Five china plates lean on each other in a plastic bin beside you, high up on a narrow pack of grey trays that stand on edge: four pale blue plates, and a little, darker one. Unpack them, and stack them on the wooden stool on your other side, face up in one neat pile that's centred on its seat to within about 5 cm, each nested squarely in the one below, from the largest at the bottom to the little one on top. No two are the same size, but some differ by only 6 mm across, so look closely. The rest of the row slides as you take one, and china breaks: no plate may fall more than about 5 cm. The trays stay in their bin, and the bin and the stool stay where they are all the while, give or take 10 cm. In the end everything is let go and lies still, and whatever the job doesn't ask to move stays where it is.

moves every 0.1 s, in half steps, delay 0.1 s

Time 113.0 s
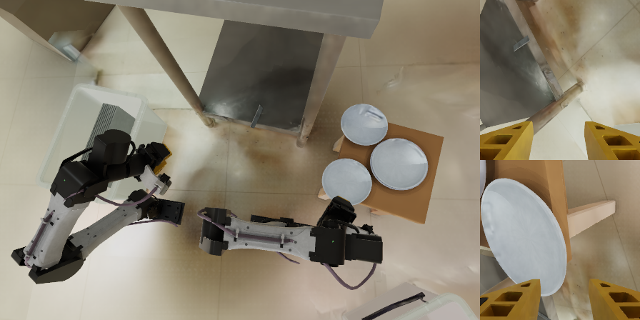C575 R543695259528582550460557429034 L422675294545582536437557448036

hold
hold
hold
hold
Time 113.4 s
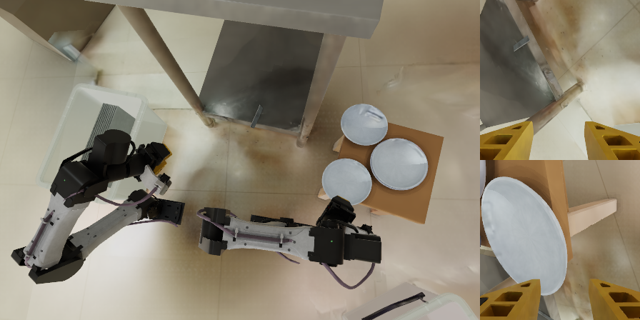C575 R543695259528581551459558430034 L422675294545582536437557448036

hold
hold
hold
R506516510
R515532517498498498500
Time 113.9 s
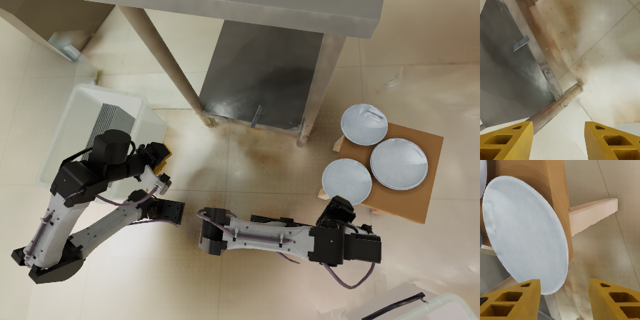C575 R544696260530581551460559430034 L422675294545582536437557448036

R513538523
R507538520496502504500
R505536516494504506500
R505532512494504504500
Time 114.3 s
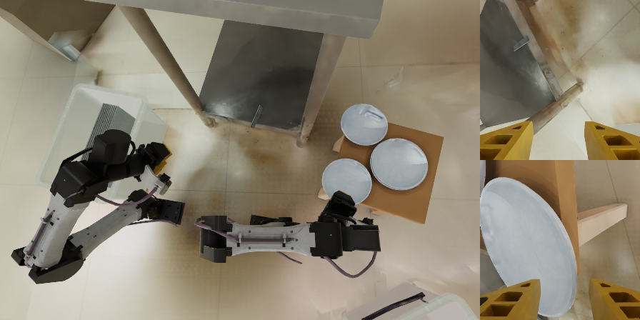C575 R546701265530579553463561430034 L422675294545582536437557448036

R504522504494504504500
R502514498494504504500
R502508496494502502500
R502506496494502502500
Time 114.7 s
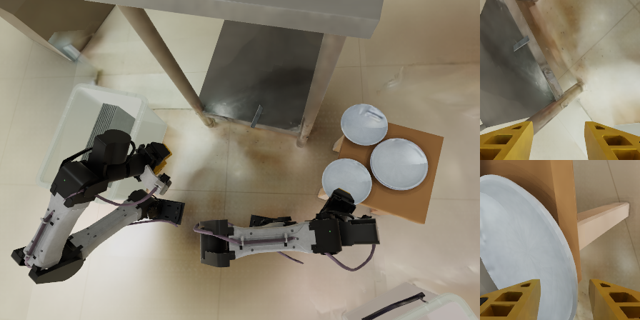C575 R546703266529580553462560430034 L422675294545582536437557448036

R502506496494500500466
R502506496494500500466
R502504496494500500489
hold
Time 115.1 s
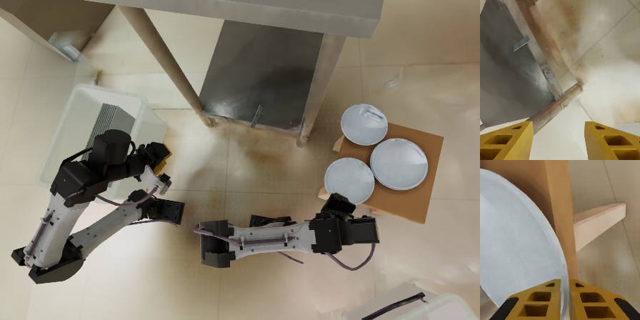C575 R546704265529581550461558429003 L422675294545582536437557448036

hold
R500496502
R502476502
R502456502
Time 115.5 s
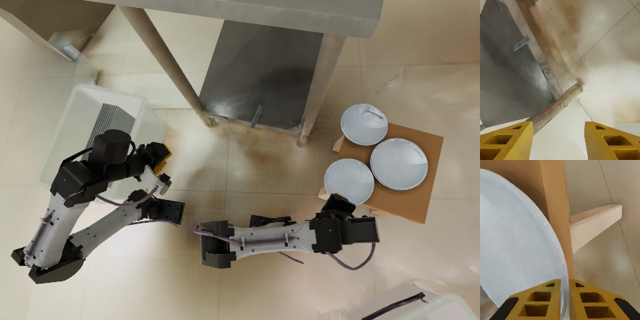C575 R546704265529582550460558428003 L422675294545582536437557448036

R514438505
R532424508504500492498
R549428514504500492498
R555436517504500494498
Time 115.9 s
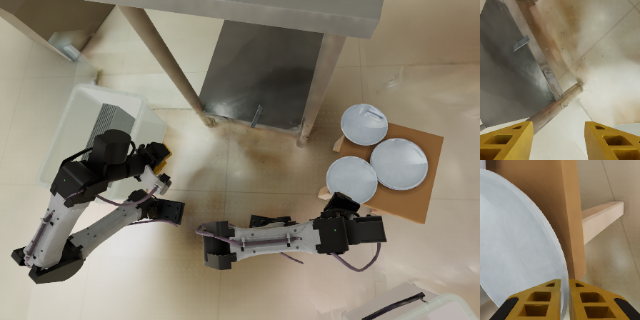C575 R549697266528582550460557428003 L422675294545582536437557448036

R563446521
R571450523504500496498
R579452524504500494498
R581454524504500494498
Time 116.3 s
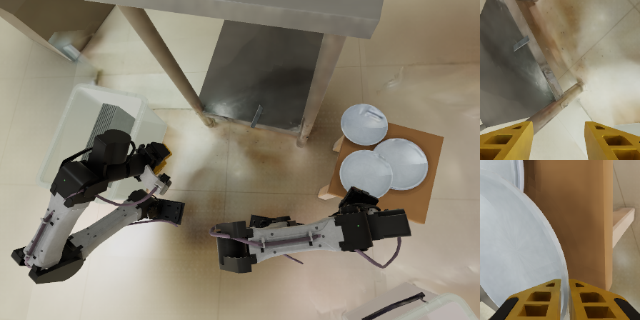C575 R559692269525582551460557428003 L422675294545582536437557448036

R581454524504500492498
R581454526504502492498
R581454526504502490498
R577458524504504492498
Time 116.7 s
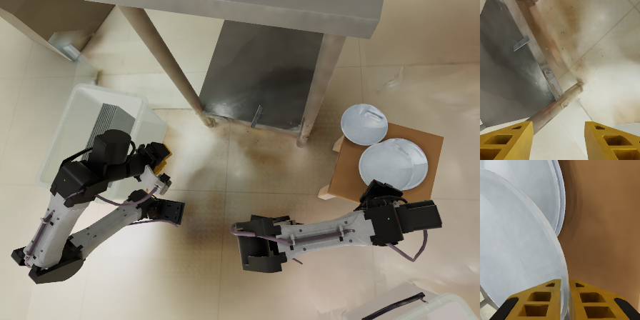C575 R571688273525582551461557428003 L422675294545582536437557448036

R557466515502504492498
R551476514502502494498
R547482514
R549484514502502494498
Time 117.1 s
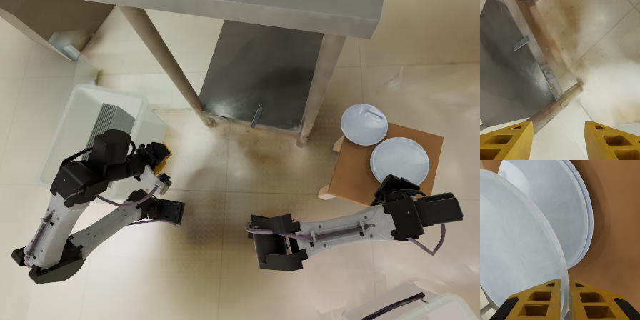C575 R578687275526582551460557429003 L422675294545582536437557448036

R537490512
R528492509502502494498
R522494507
R520498505
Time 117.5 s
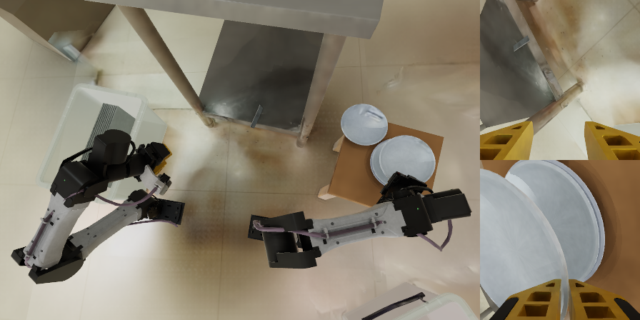C575 R582689277526582551460557429003 L422675294545582536437557448036

R518500505
R514506503
R512508503500502500498
R506506502
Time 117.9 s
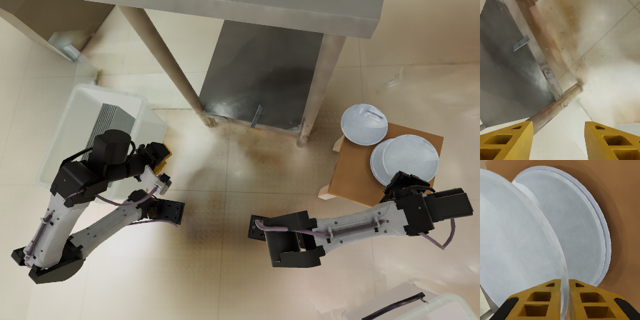C575 R584689277528581551461559429003 L422675294545582536437557448036

R504506502
hold
hold
hold
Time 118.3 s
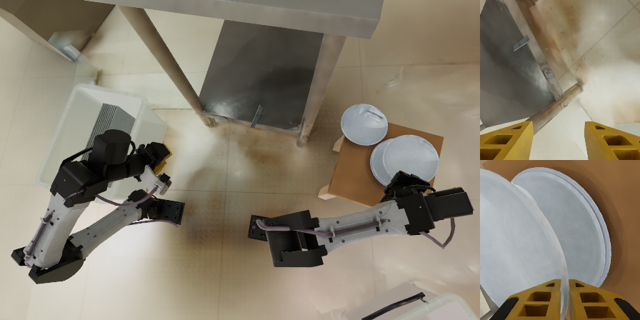C575 R585690277528581551460558429003 L422675294545582536437557448036

hold
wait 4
R498508502492498504498
R494518506484498507498
R496524506482498507498
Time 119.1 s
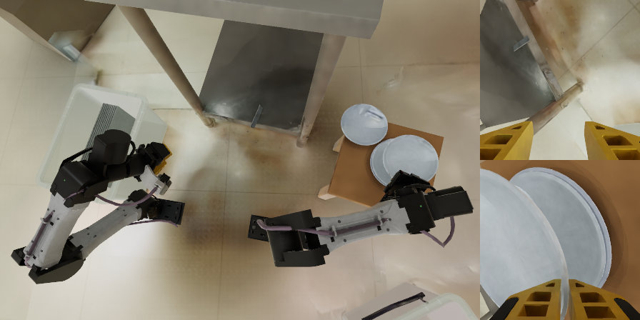C575 R584692278526583550459556428003 L422675294545582536437557448036

R502518502486500503498
R506514496490502498498
R506516494
R504512496
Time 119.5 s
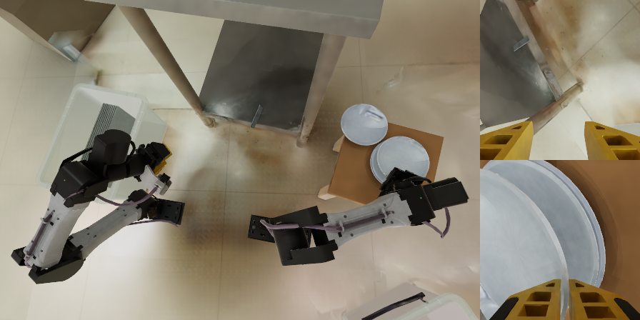C575 R584696279523587544459550424003 L422675294545582536437557448036

R496512494
R496508496498500504518
R496506496498500502518
R496506496500500502512
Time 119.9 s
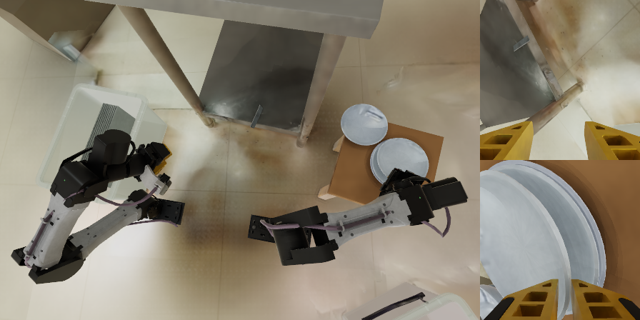C575 R584697279524587544459550424019 L422675294545582536437557448036

R496506496
R496506496
R498504498
R496482490
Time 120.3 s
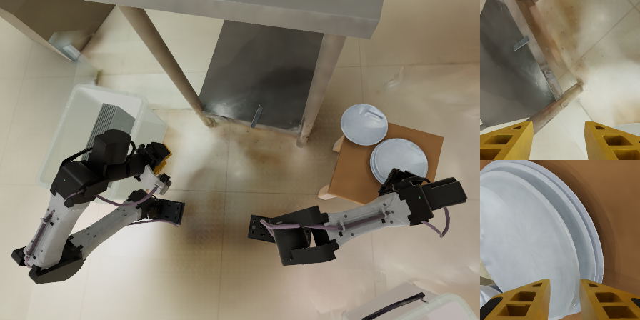C575 R584697279524587543459549424019 L422675294545582536437557448036

R491462482
R487442483
R497418484502500490500
R494412496501502484505
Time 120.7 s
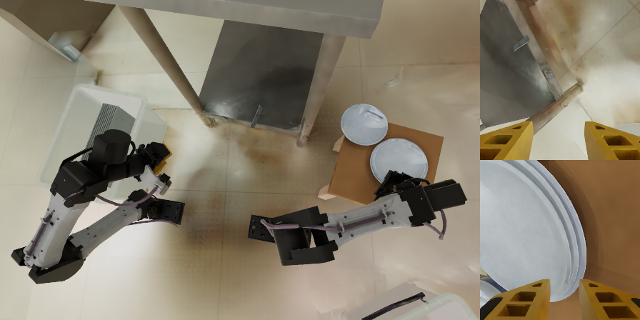C575 R580695277518589542455545423019 L422675294545582536437557448036

R486418507501502482505
R475436521501504486509
R466450536500506490507
R458464546500508492507
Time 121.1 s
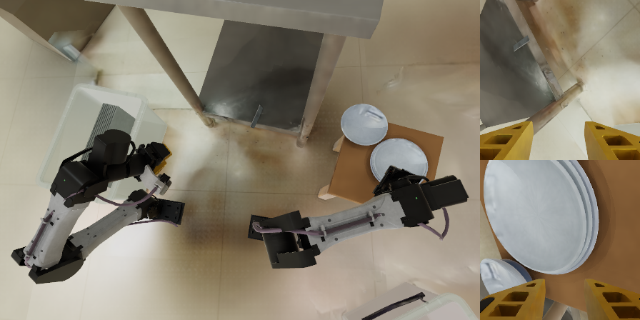C575 R576686280522587544459549423030 L422675294545582536437557448036

R454474546500510494500
R450484544500510496500
R450490540500510498500
R452492540502512498500
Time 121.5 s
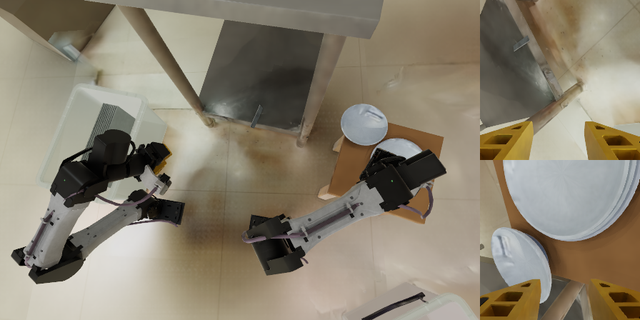C575 R567683291523586546460551424033 L422675294545582536437557448036

R456492538502512496500
R471492521502512498500
R479500519502512498500
R485506519500512496500
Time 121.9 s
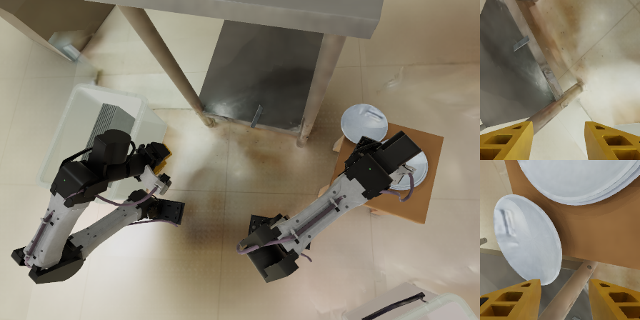C575 R561683298524585547459553426033 L422675294545582536437557448036

R481508521500510496500
R491508512500510496500
R500508506500510496500
R502510502498508496500
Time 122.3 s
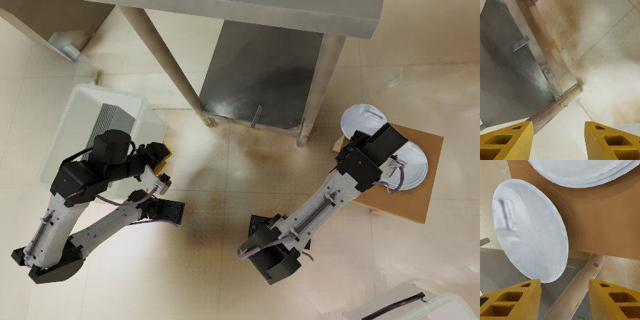C575 R558686302525584548458554427033 L422675294545582536437557448036

R502510504498506498500
R502512504496506498500
R504514504496506498500
R504520504496506498500
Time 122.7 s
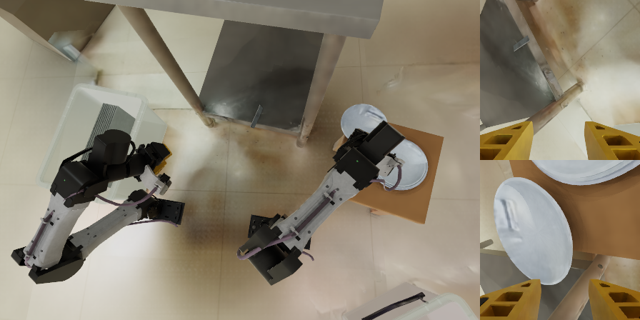C575 R558686304526583549458555428033 L422675294545582536437557448036

R504518500494504498500
R502514496494504500500
R504508496494504498500
R504508494496504498500
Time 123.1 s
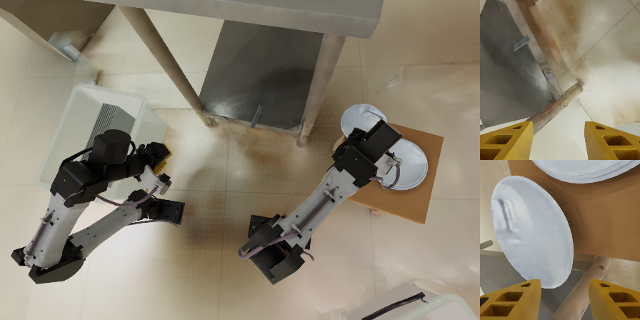C575 R558688305526583548457555428033 L422675294545582536437557448036

R504508494
R504506494
R502504496
hold
hold
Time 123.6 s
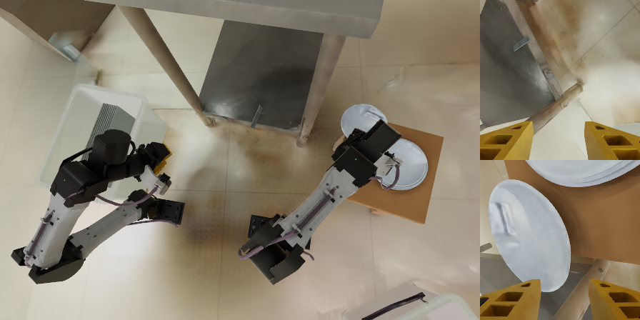C575 R559688304527584547456554428033 L422675294545582536437557448036

hold
hold
hold
R506516510
R513532519
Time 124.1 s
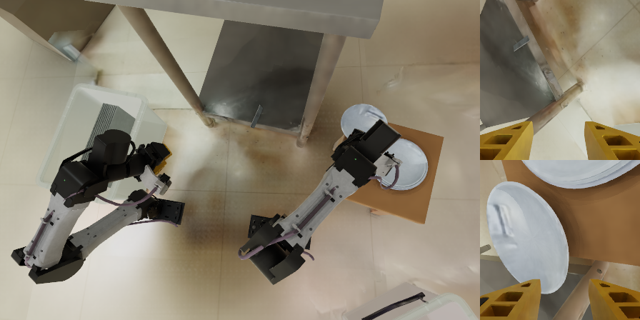C575 R559689304528584547456554428033 L422675294545582536437557448036

R511544522
R509544518
R507534514
R507530512
